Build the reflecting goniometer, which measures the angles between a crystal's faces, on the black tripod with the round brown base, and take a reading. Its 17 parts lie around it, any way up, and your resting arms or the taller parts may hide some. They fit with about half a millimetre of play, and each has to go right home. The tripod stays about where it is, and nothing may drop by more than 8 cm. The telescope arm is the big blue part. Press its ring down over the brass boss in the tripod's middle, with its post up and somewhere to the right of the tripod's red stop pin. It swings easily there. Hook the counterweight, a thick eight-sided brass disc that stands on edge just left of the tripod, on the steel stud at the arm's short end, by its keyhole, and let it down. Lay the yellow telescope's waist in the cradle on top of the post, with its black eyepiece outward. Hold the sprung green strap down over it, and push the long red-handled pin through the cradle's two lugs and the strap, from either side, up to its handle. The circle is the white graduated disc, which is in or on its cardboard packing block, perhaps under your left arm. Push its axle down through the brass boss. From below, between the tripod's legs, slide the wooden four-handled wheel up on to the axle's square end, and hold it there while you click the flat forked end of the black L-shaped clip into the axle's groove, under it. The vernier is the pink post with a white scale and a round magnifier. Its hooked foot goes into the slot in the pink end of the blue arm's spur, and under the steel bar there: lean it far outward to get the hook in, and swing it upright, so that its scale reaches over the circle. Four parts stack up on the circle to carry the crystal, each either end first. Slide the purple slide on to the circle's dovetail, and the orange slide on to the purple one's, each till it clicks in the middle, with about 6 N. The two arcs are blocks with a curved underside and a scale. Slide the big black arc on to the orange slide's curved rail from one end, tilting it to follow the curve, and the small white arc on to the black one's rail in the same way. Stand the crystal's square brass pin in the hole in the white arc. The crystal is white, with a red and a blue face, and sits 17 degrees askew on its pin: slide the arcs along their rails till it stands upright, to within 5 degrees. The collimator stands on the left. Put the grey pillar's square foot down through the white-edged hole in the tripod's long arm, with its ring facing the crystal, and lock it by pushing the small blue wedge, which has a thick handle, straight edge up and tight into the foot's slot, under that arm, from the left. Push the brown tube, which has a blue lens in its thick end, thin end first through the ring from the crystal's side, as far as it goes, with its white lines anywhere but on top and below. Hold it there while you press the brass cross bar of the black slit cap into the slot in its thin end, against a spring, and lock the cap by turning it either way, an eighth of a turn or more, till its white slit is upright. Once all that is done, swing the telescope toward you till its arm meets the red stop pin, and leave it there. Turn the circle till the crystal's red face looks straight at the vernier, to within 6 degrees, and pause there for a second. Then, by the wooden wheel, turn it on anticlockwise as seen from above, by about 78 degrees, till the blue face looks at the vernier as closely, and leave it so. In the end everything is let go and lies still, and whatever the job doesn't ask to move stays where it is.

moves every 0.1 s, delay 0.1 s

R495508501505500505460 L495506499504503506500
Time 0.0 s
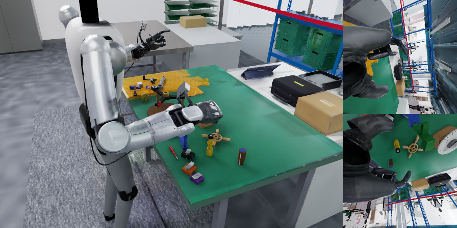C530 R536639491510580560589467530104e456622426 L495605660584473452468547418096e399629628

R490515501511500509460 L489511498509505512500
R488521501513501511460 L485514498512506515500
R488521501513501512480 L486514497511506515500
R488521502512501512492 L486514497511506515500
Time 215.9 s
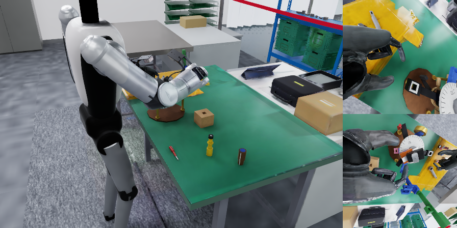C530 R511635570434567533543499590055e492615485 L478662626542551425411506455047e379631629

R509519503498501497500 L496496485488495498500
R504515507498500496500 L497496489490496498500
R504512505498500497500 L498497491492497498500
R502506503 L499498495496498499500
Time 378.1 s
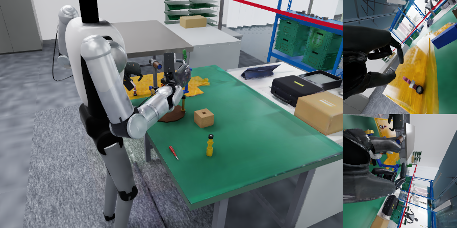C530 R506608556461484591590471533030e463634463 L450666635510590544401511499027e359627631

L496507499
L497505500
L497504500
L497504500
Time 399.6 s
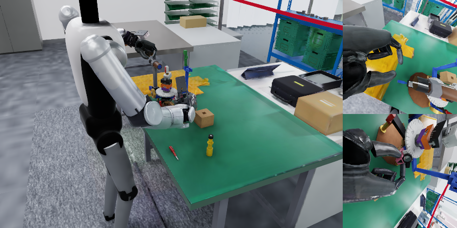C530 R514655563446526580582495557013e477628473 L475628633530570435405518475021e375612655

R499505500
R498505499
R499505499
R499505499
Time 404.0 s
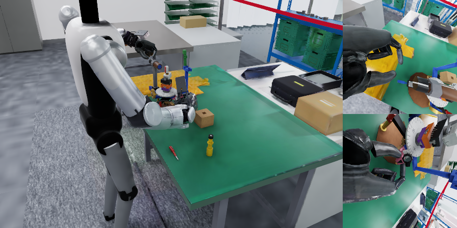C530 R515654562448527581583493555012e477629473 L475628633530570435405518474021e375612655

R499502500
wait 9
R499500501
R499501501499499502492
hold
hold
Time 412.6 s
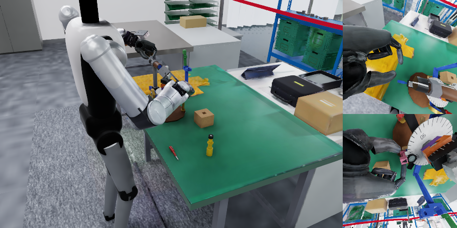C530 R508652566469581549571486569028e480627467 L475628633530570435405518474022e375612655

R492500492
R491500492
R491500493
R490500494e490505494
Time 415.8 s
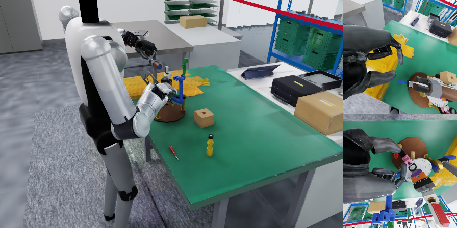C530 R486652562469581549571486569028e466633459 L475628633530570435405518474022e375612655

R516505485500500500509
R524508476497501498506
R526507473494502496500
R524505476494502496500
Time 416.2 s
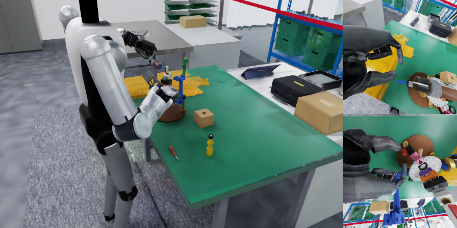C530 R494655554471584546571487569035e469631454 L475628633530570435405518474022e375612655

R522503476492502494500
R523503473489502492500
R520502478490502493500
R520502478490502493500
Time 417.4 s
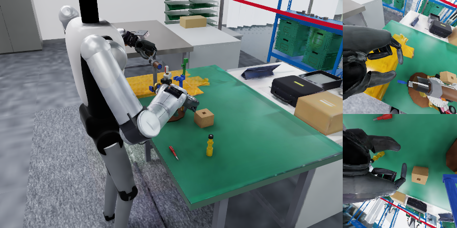C530 R516659526498600509574495567035e477623442 L475628633530570435405518474022e375612655

R518501479491502493500
R521502475488502492500e500498496
R518502478490502493500e498501499
R517503480492502494500
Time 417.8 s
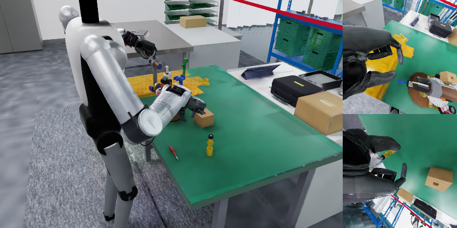C530 R525659516510599493576497565035e479620439 L475628633530570435405518474022e375612655

R520504476489502492500
R518503478490502493500
R517502479491502494500
R519503477490502493500e499501499
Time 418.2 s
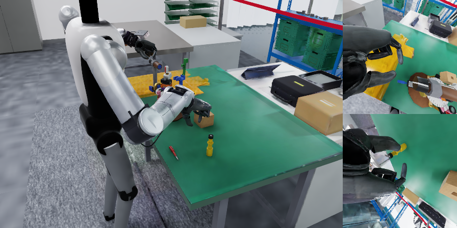C530 R531661508518596481577498564035e479619438 L475628633530570435405518474022e375612655

R519502478490503493500e497502500
R508503489495502497500
R507502491496501497500
R509501490496501497500
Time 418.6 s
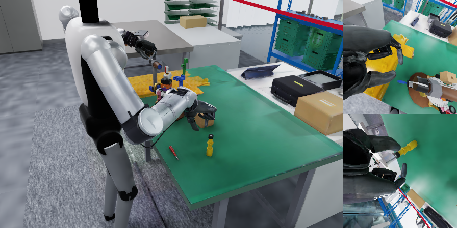C530 R537662501524592470579500562035e479619438 L475628633530570435405518474022e375612655

R509500489495501497500
R508500491496501497500e497503502
R506501493497501497500e495505503
R503502496
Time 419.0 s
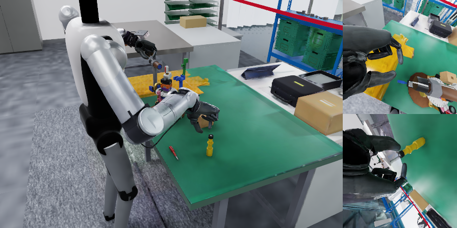C530 R541662497528589463580500561035e479619437 L475628633530570435405518474022e375612655

R502502496498500499500
R504500495
R504500495498501499500
R504500495498501498500e498503502
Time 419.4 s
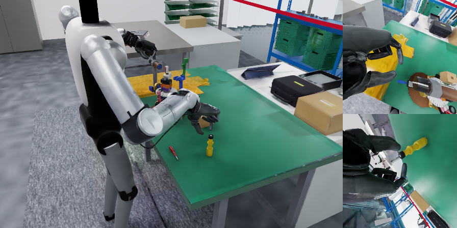C530 R541662496529588462580500561035e479619438 L475628633530570435405518474022e375612655

R503500497
hold
hold
hold
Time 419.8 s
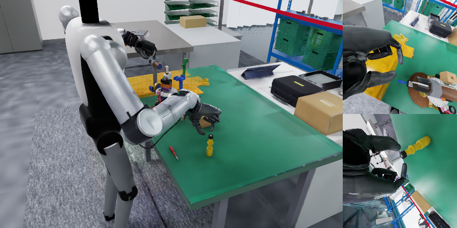C530 R542662495530587460580500560035e478620438 L475628633530570435405518474022e375612655

hold
R502508497499502500492
R504513494499504500492
R503511496500504500500
R503509497500503500500
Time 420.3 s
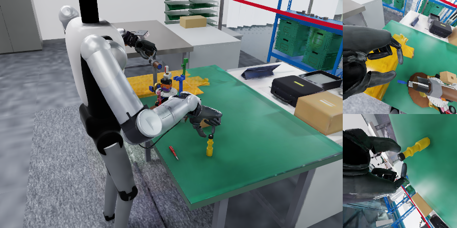C530 R543665493529586459582500557031e478620439 L475628633530570435405518474022e375612655

R503508497500503500500
R503508496
R502507498500502499500e494506505
R502506498e493507506
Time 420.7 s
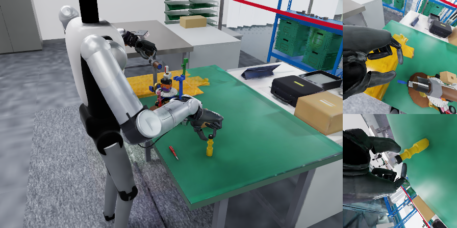C530 R545668492528586457584500554031e477622440 L475628633530570435405518474022e375612655

R500506500501502501500
R501504498
R501504498500502500500
R501505498
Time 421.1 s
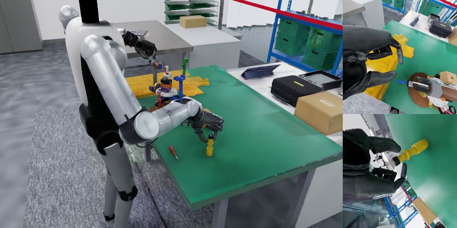C530 R545670491526586457585500553031e476623441 L475628633530570435405518474022e375612655

R501503500
hold
hold
hold
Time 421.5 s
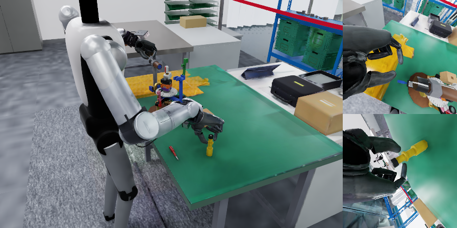C530 R545672491526586456586500552031e475624442 L475628633530570435405518474022e375612655

hold
R500499500500500499472
R500499500500500499472
R499500500500500500490
R500500500500500500490
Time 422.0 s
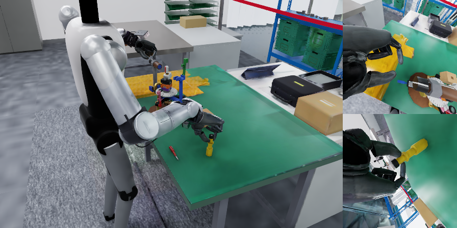C530 R545671491526586456586500552015e475624442 L475628633530570435405518474022e375612655

R500500500500500500490
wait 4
R500491500
R500482500
R502476500
R502477499
R501486499
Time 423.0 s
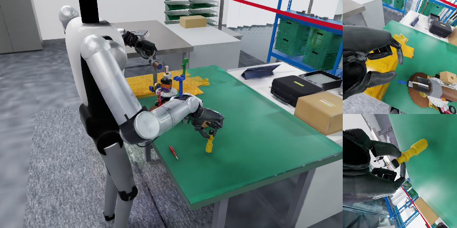C530 R545665491526586456586501552015e476623441 L475628633530570435405518474022e376612655

R501494499
hold
hold
R500476499506498504490
R500454498513496507490
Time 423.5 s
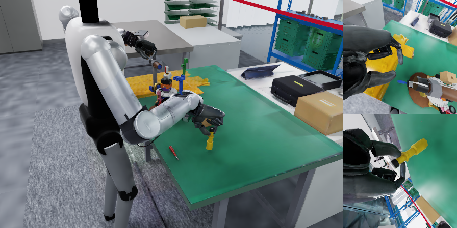C530 R544662491525587458585501552015e477622440 L475628633530570435405518474022e376612655

R504440496515496506490
R503442496514496507490
R502444499515496507490
R501446501515496508490
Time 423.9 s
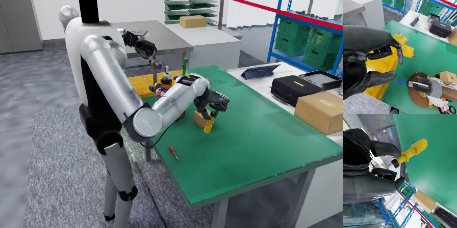C530 R544640491515597479582500558015e481616435 L475628633530570435405518474022e376612655

R499455505515496508490e514484495
R498461509516497508490e513485496
R497470510515498509490
R496475514515498509490
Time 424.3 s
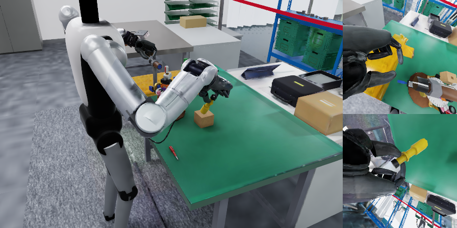C530 R542623494503600502579497562015e486611434 L475628633530570435405518474022e376612655

R493482521516498510490
R492485523516498510490e504502509
R490489527516498511490e503501506
R491493525514499511490
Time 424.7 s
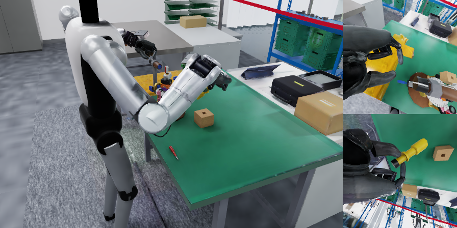C530 R539616502488596524577494563015e487613439 L475628633530570435405518474022e376612655

R488495530515499512490
R487496534515499512490
R492498522509500507490e500499499
R492499522508500507490e501496493
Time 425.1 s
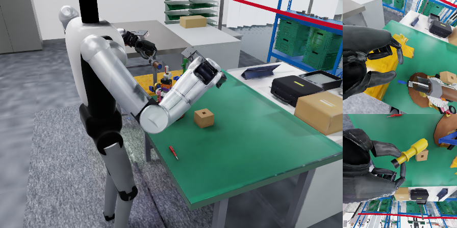C530 R534613514473587542577493563015e487617445 L475628633530570435405518474022e376612655

R489502524508500509490
R489502525509499508490
R488502527508500508490
R487502532509501509490e497507512
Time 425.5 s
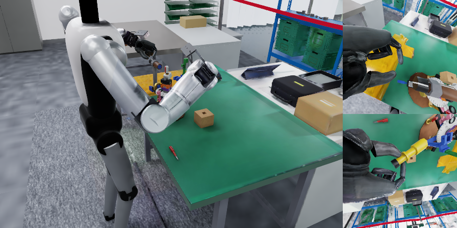C530 R531613523465578552578494562015e487618447 L475628633530570435405518474022e376612655

R485503535509500509490e497507513
R486506533508499508490
R486507534508500509490
R486507533507500509490
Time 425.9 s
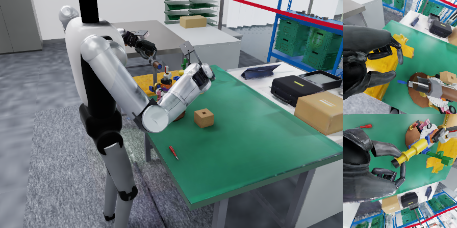C530 R526615536457566561579496561015e485621453 L475628633530570435405518474022e376612655

R490505522505500506490
R492504518504500504490
R493504518504500504490e498502506
R492504518504500505490e499501505
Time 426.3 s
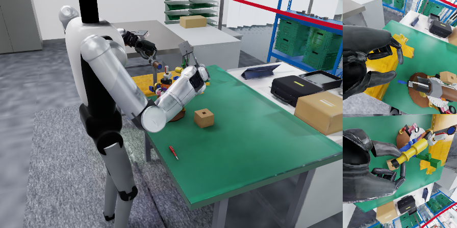C530 R522617546452558566580498560015e482625459 L475628633530570435405518474022e376612655

R494503514503500503490
R495502511502500502490
R496503509502500502490
R497504507
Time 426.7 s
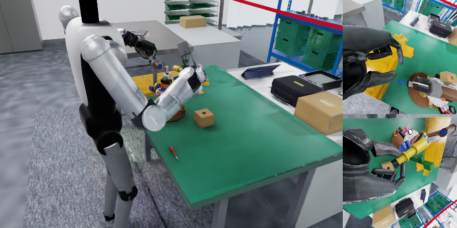C530 R520618551450554568580499560015e482625461 L475628633530570435405518474022e376612655

R497504506501500502490
R498503505
R498503504502500502490e501499498
R498503505e501499498
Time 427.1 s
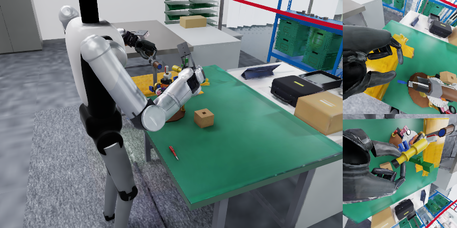C530 R519619553449551569580499560015e481626463 L475628633530570435405518474022e376612655

R499504504
R500502502
hold
hold
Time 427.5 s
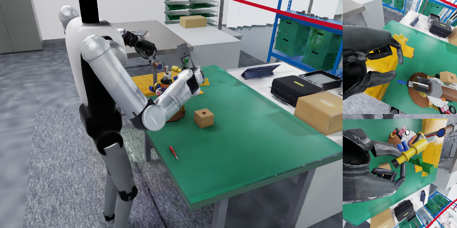C530 R519620554448551569580500560015e481626462 L475628633530570435405518474022e376612655

hold
L500485499500501500521
L501470499501501500521
L502462499501501499512
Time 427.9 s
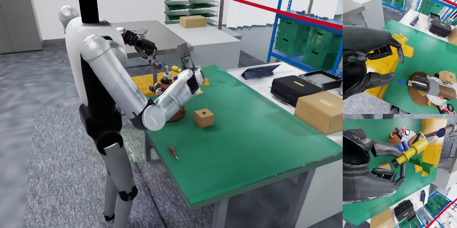C530 R519620554449551569580500560014e481626462 L475624633529570435405517475035e376612655

L510470489505505496500
L518477480508509494500e525491507
L517484480506508495500e523491506
L518490481508509494500
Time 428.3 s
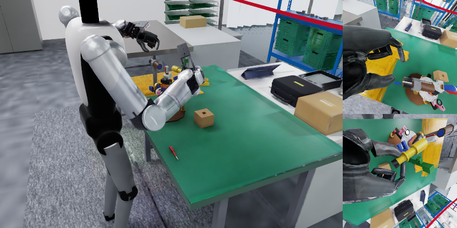C530 R519620554448551569580500560014e481626462 L479614628528573437404523484040e383609658

L522496476510511493500
L516497480506508496500
L517497480506508496500
Re504497495 L522500476509510494500
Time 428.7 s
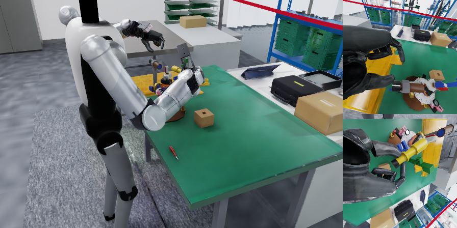C530 R519620554448551569580500560014e481626462 L486612620526578443405531498040e392608657

Re504497494 L516499479506509495500
L516498480506509495500e522495496
L521500477509510494500
L516499480506508496500
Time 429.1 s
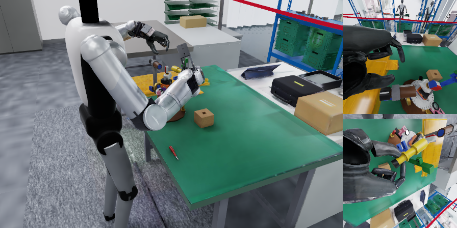C530 R518620554448550569580500560014e482625461 L493612612525582448408537514040e402607655

L516498480506508496500
L521500476509510494500
L516499479506508495500
R500502502 L516498480507508496500
